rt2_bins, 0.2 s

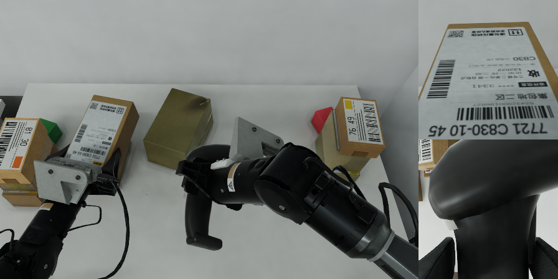R 230 -13 262, 35 44 -83, -12 -86 -50, 53. L 323 188 219, 96 -26 -15, -25 -97 5, 83. Camera -19 -9 779, 55 -3 -83, -1 -100 3

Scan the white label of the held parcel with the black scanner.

0 134 128 106 109 127 134 221 145 139 121 132 132 139 141
